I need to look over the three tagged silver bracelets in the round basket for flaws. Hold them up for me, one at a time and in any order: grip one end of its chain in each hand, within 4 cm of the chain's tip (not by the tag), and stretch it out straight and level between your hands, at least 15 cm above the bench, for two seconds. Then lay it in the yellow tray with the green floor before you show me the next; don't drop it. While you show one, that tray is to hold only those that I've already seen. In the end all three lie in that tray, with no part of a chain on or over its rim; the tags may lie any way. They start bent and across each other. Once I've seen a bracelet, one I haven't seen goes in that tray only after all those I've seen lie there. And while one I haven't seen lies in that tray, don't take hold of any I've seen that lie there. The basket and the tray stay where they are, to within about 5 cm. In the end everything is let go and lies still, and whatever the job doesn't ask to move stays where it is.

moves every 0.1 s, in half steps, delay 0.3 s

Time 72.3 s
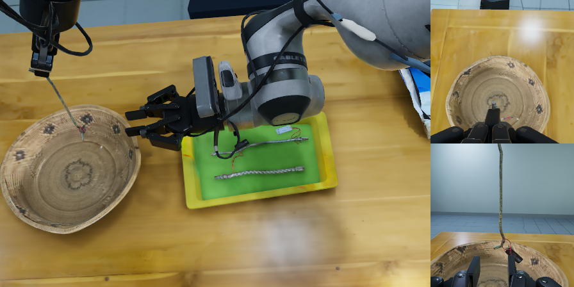C559 R447675366401507492492500600033e571580320 L423634364457590496492501600003e426541254

L498510499
L498510499
L500510500
L501508503
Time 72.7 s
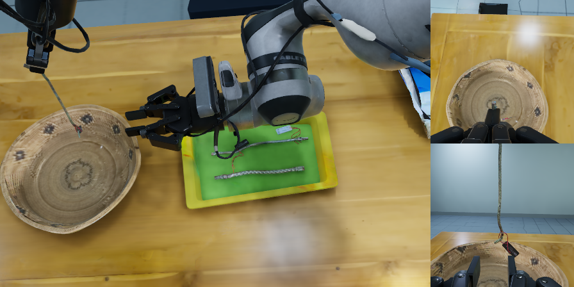C559 R447675366401507492492500600033e571580320 L422631364456590497492500600003e426540252

L503506505
L503504505
L502502507
L502502507
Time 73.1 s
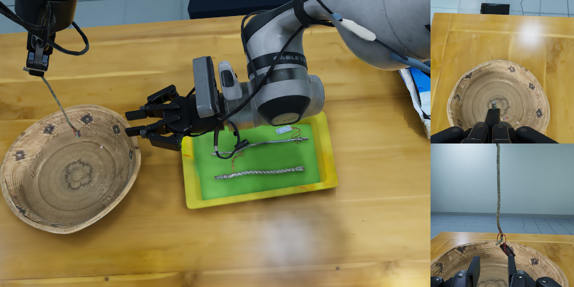C559 R447675366401507492492500600033e571580320 L422632363456590496491500600003e426540252

L500500506
L501500504
hold
hold
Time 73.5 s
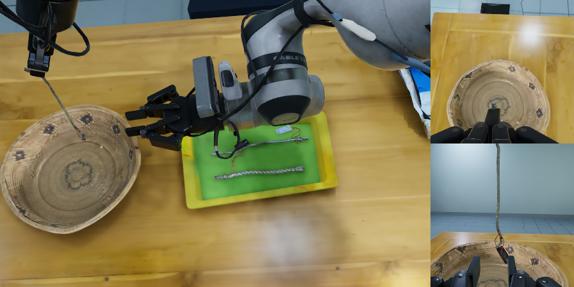C559 R447675366401507492492500600033e571580320 L422633363456590496491500600003e426540253

hold
hold
hold
hold
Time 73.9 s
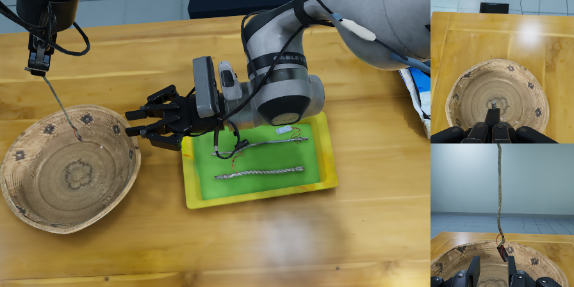C559 R447675366401507492492500600033e571580320 L422633364456590496491500600003e426540253

hold
hold
hold
hold
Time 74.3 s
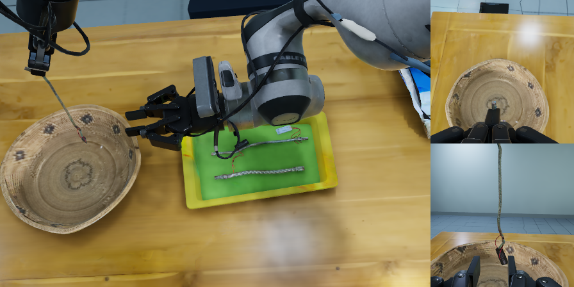C559 R447675366401507492492500600033e571580320 L422633364456590496491500600003e426540253

hold
hold
hold
hold
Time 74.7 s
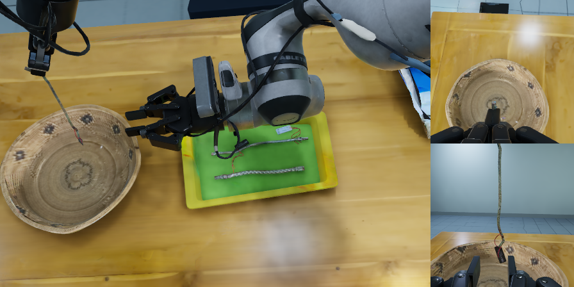C559 R447675366401507492492500600033e571580320 L422633364456590496491500600003e426540253

hold
hold
hold
hold
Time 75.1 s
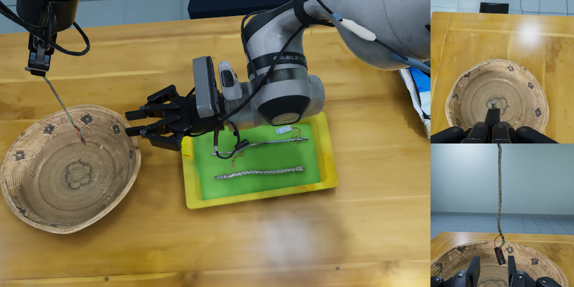C559 R447675366401507492492500600033e571580320 L422633364456590496491500600003e426540253

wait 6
R483500501
R466500500
R439500501
R415502502
R422504506
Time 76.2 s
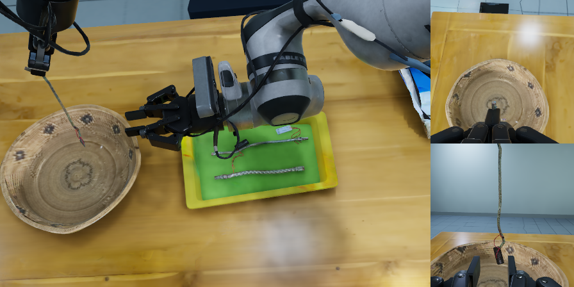C559 R447675366401507491491500600033e571580321 L422633364456590496491500600003e426540253

R424504509499506497500
R431504511499506497500
R439502514498508499500
R448502513498506499500
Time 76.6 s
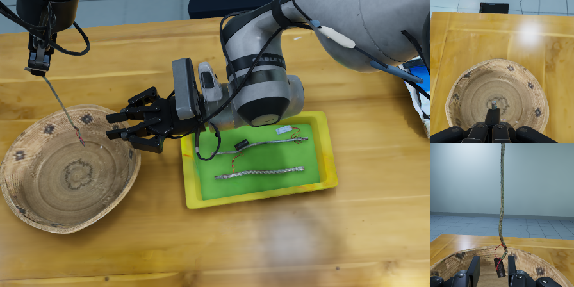C559 R437675364401506489489499599033e566582322 L422633364456590496491500600003e426540253

R462502513498506499500e475510500
R468502513498506499500e475508498
R473504512499508497500
R475504511499506497500
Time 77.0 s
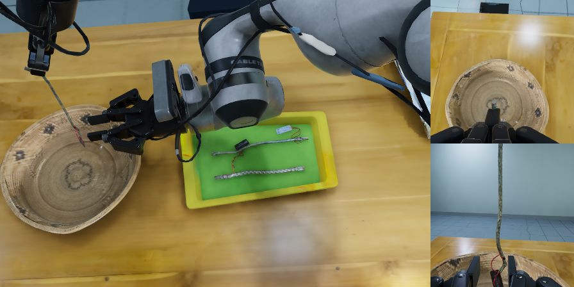C559 R429675364401506489489499599033e561585322 L422633364456590496491500600003e426540253

R475504511499506497500
R477506512499506497500
R477506512499506497500
R480508510499506497500
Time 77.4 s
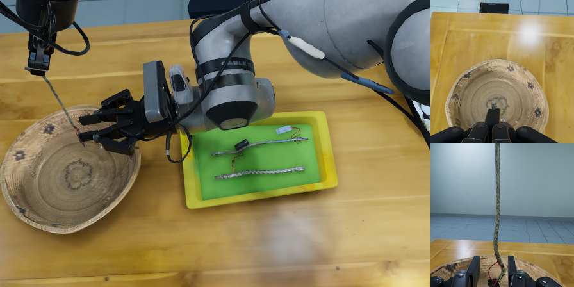C559 R425675364401506490490499599033e558586322 L422633364456590496491500600003e426540253

R484506512499506497466
R490506511499506496466e487498496
R494506513499506496471
R496504511499506496481
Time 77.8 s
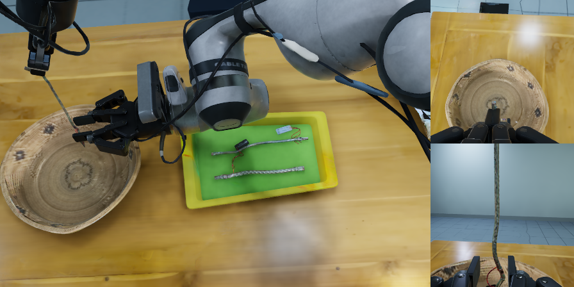C559 R422675364401505490490499599031e557587323 L422633364456590496491500600003e426540253

R497502510499506497491
R497502510499506497500
R500502506
R501504504
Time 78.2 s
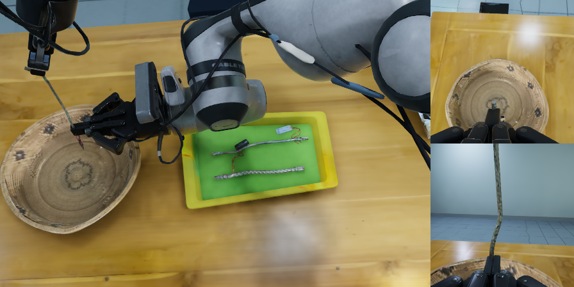C559 R421676364401506490490499600004e556588323 L422633364456590496491500600003e426540253

R502504501
R503504499
R503504497
R503504497
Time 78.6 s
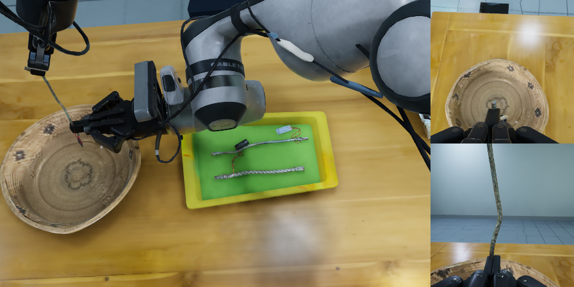C559 R421675366400506492492501600004e555588322 L422633364456590496491500600003e426540253

R503504497
R503502497
R503502497
R503502497
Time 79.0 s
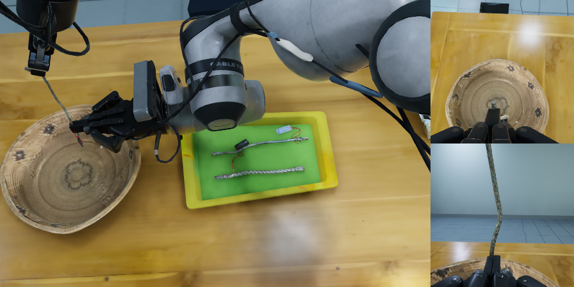C559 R421675366400506493493500600004e555587322 L422633364456590496491500600003e426540253

R503502497
R503502497
R504502495
R503502497
R503502497
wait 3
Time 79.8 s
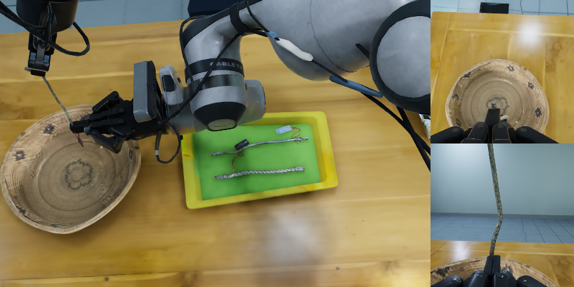C559 R421676365401507493492500600004e555587322 L422633364456590496491500600003e426540253

R515500500 L513498500
R527500500499500497496 L523498501
R552496500501500492496 L540500500499500496497
R573492501500498487496 L551502500501500492497
R601488499500498475496 L552502500502498486497
R617484496502498463496 L551504500502498482497
R635480491501496450496 L551508500504498476497
